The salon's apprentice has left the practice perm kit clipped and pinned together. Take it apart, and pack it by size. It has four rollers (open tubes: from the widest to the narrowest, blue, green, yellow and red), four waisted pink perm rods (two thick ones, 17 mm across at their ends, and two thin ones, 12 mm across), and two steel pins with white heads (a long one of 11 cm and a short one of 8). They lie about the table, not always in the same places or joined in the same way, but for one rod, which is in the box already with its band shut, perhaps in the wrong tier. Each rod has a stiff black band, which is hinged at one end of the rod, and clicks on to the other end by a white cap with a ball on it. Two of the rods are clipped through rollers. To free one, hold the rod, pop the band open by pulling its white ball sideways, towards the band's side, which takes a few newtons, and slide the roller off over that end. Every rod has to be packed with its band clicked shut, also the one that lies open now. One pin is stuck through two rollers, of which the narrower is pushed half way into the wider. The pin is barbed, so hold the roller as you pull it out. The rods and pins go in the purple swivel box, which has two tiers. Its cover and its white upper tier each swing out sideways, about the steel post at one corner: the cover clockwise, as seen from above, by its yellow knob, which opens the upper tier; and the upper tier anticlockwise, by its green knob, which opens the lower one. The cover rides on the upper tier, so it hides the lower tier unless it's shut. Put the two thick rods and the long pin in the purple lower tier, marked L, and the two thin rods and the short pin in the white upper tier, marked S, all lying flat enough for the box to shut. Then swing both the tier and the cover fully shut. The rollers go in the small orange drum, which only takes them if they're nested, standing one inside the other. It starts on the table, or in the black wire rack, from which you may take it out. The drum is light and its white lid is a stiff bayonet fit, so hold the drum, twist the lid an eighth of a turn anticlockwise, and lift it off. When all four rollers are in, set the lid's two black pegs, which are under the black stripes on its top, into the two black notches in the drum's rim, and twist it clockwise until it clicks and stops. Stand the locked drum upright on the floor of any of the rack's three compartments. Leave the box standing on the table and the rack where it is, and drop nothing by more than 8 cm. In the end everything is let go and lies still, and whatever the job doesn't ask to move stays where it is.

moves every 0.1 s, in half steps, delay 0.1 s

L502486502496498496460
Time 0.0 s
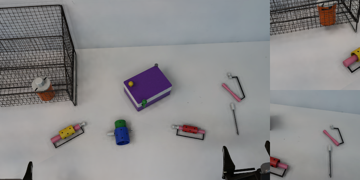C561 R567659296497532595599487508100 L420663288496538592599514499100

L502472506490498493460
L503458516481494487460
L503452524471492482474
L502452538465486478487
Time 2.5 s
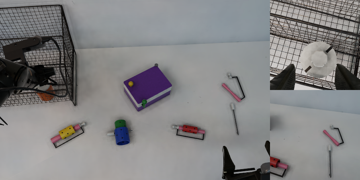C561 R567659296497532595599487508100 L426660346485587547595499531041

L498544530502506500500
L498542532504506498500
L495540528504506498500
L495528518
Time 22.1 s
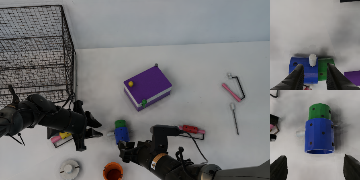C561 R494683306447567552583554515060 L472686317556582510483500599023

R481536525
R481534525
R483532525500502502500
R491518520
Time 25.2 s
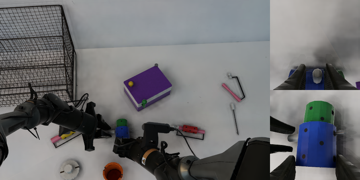C561 R490690311448567553583554513043 L478694318556582504494500600017

L500502500500500500495
L498500500500500500495
L498500500500500500495
L498500500500500500495
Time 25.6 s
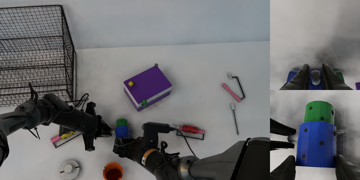C561 R490690311448567553583554513043 L478694318557582504494500600009

L498500500500500500495
L498500500500500500495
L498500500500500500495
L492500500500500500507
L484500499
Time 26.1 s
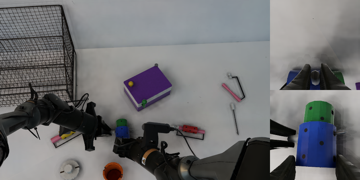C561 R490690311448567553583554513043 L478694318557582504494499600009

L476500497
L470502494
L464502496
L460502498
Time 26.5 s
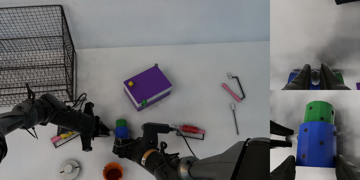C561 R489690311447567552583554514043 L476694318557582503495500600009

L458502498
L456502498
L452500495
L448500493
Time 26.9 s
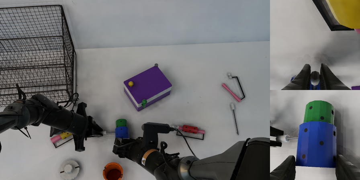C561 R490690311448567553583554514043 L471694318557582504494500600009

L446500493
L450498493
L464498496
L482496493
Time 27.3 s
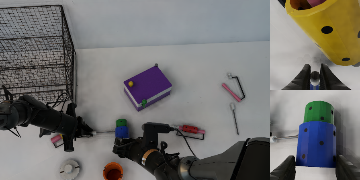C561 R490690311448567553583554514043 L462695318557582505493499600009

L495496490
L499494490
L501494488
L503494488
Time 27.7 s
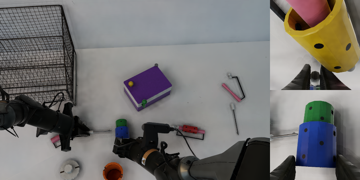C561 R490690311448567553583554514043 L461695318556582505493499600009

L503496490
L500498494
hold
hold
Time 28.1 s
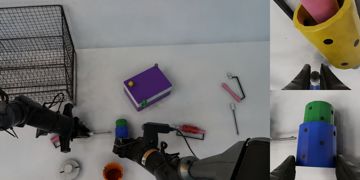C561 R490690311448567553583554514043 L462694317557582504494500600009

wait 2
R498494504488502497490 L485490489500494502500
R497488510476502495490 L469480480500488502500
R497482516460502494490 L434468464502472502500
R497478518454502492490 L406462453502458502500
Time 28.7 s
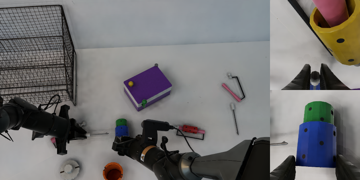C561 R490690312449572548584554508043 L458692315556582506491499600009

R497474518450498491490 L374468453502440502500
R495472514450494493490 L356476460502428502500
R498472504458494496490 L347490486500424502500
R500476494466492496490 L343500508500426502500
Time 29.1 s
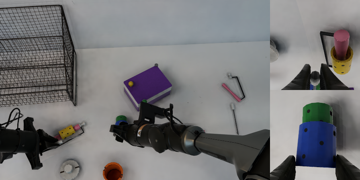C561 R489685316453585524586550491043 L435686306550583527455498589009

R503484474478494497490 L356508524500438502500
R504488460488496497490 L370512529498448502500
R504488456 L398518531498462502500
R504490454 L420520528500472500500
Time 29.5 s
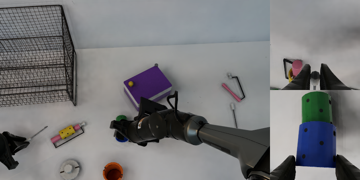C561 R490683312454587515587548487043 L416687309540583539432499574009

R504492468 L449532519500482500500
R501494486 L469540514500490500500
R500494498 L481544511500494502500
R498496500 L485544509
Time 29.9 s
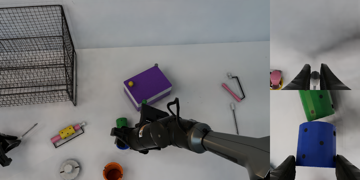C561 R491683307454588514587547487043 L410691311538583541427500568009

R498496500 L490532507
R498496500 L492520504
R498496500 L494512502498496502514
L494510500498498502512
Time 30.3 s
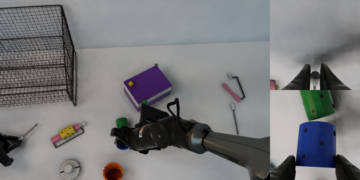C561 R490682307454588514587548488043 L409695312538582542426499567014

L494512500498498502506
L494510500
L496508500
L498506500
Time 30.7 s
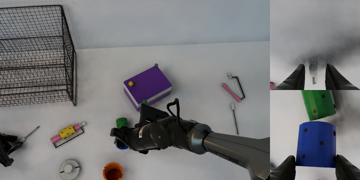C561 R490682307454588515587548488043 L408695312537583542426499567020

hold
hold
hold
hold
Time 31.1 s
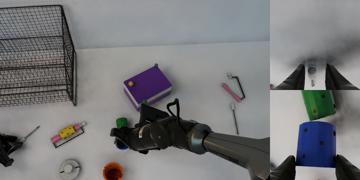C561 R490682307454588515587548488043 L408696312536583542425499567020

R500480508508498504490 L494478496
R499460516518494509490 L491458489
R502432530536486510490 L491440487502502500500
R506412542551480511490 L495430490504506502500
R511414553568472504490 L514438501508516504539
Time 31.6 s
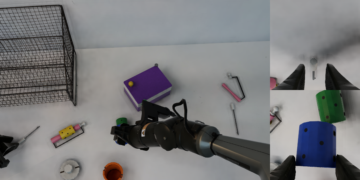C561 R490673310448582525584554501043 L406690310536583542426498567020

R515422559582464496490 L532448510512524507539
R513438553587456487490 L559448519520538509524
R510448545589452483490 L581442526527552511506
R500456528587448481490 L609430524537566514500
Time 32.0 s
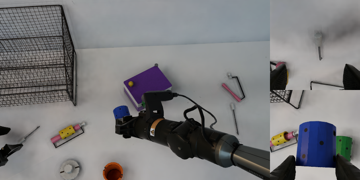C561 R492663316443569544582544537043 L412684311538582542435491576059

R493462516585446481490 L627420521543574514500
R482470495581440480490 L642414506547580515500
R477474481579438482490 L649414492549582513500
R472482458577434484490 L648416474550582511500
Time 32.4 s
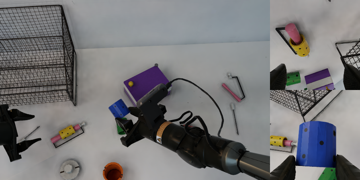C561 R490659317431551552562505578043 L434670314550575543478463590059

R469488442573432486490 L644418462550582509500
R471498434561438489490 L633424449548576507500
R476506433550444493490 L619428444546570504500
R483512447534458496490 L595440445540558500500
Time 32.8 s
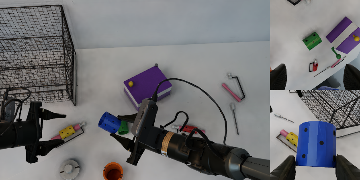C561 R486657306417538539530471591043 L456659308564567537518440578059

R488516459524468497490 L579448448534548500500
R495512480512482497490 L558460457524536497500
R498510494506494498490 L544468464518528497500
R502508504 L525478477510518499500
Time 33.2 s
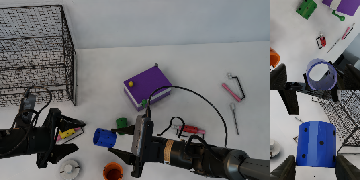C561 R484658300412536531516462591043 L466653301571562532533429563059

R502508506 L515484485506510498500
R502508508 L509486490504506498500
R502508508 L506488492504504498500
R502506506 L506490492504504498500
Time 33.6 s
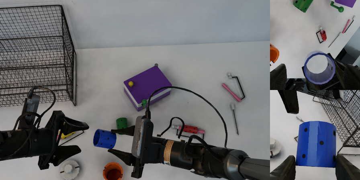C561 R484658300412536531516461591043 L467652300572562531535429561059

R502504506 L506490492
L506492494
L504494496
L502496498
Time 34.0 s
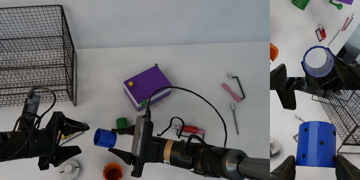C561 R485659301412536531517462591043 L468651300573561531535428559059

hold
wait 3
L512508505498502504500
L524516509498504506500
L533524518498502508500
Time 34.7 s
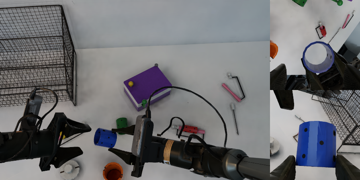C561 R485659301412536531517462591043 L471651298574561528537428558059

L533532528497500510500
L530530530499498510500
L528526530499496510500
L517518523500496508500
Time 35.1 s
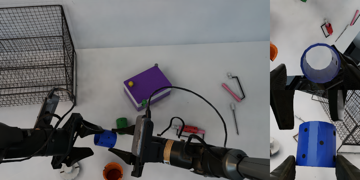C561 R485659301412536531517462591043 L476655299572564525543430557059

L507510520500494504500
L499506516500494502495
L497506514500496502495
L497504512500496502490
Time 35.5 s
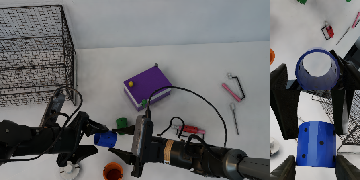C561 R485659301412536531517462591043 L478657301571566525543431558055

L497504512500496502490
L497502510500496502490
L498502508500498502490
L498502504500498502490
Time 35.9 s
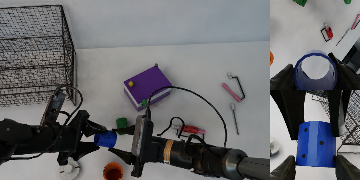C561 R485659301412536531517462591043 L478657302571566526543431558043

L496502502500498502490
L496502502500500502495
L496502502500500502495
L498502502502500500495
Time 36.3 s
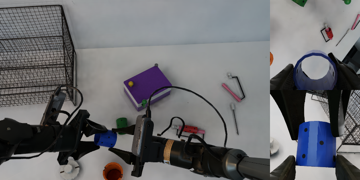C561 R485659301412536532517462591043 L478657302570566526543431558043

L498502500500500500505
hold
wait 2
R500500498500498500515
R500500500500498500515
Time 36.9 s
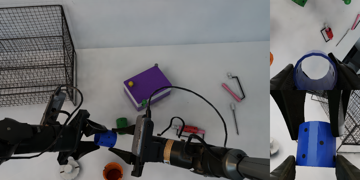C561 R485659301412536532517462591047 L478657302570566526543431558043

R500500498500500500510
hold
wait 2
R518492495
R537486488
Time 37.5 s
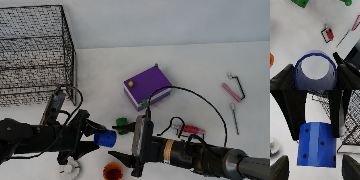C561 R485659301412536531517461591057 L478657302570566526543431558043

R551482489500502498500 L480488501
R556482493498504496500 L460476502
R555490519496516492500 L462476492502508504500
R552500543497528488500 L477478481504516508500
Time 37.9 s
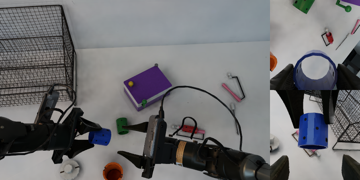C561 R493655300413536534519461590057 L472656303569567527543432560043

R563506565493542486500 L500492472507528516500
R574506580491550485500 L514504467507536520500
R576502574489548485500 L522516457510548529500
R571498564489544487500 L527524449512558535500
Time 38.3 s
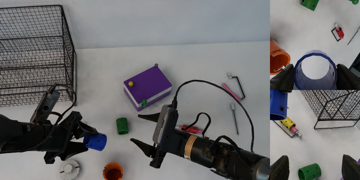C561 R503657310426544551537463585057 L473657299565573518559435548043

R556496545490534491500 L525532445518572543500
R544496534492526496500 L521534445522580547500
R527494521496516498500 L519532451527584550500
R513492513498510500500 L514528459531586550500
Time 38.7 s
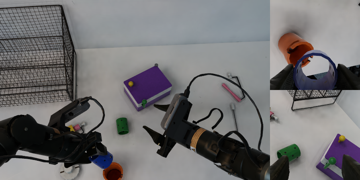C561 R510657316436550559547464581057 L476663290549587502586451510043

R506492506 L516524471533586548500
R504492506 L515524481535586548500
R502492504 L521522489534580546500
R502492504 L522522493534576544500
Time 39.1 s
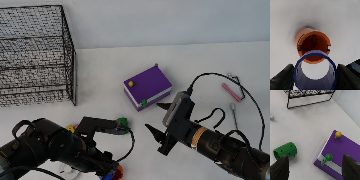C561 R511657317438550560549466580057 L479668285525597501588478459043

R502494502 L520518499526560533500
R502496502 L516514501521546525500
L510506503511526515500
L506500502506512508500
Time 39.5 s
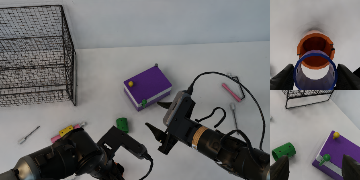C561 R511656317438550561550465579057 L482671285511599507575497433043

L504496502504504504500
L502494500
L502494500
L502494500
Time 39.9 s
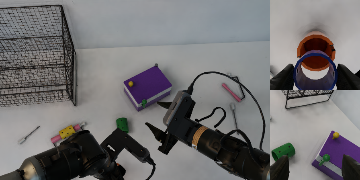C561 R511656317438550561550465579057 L482671285510599508573498432043

L502496500
hold
hold
hold
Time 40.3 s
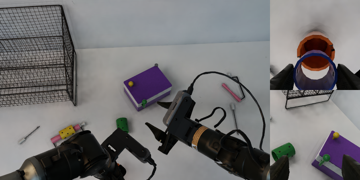C561 R511656317438550561550465579057 L482671285510599509573499432043

hold
L506502506
L511504511
L511508513498500502500
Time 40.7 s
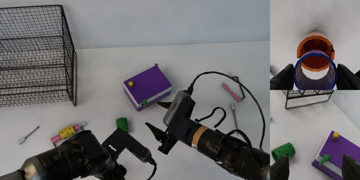C561 R511656317438550561550465579057 L483671286509599509573499432043

L509512513
L506514508
L504514506
L504514506
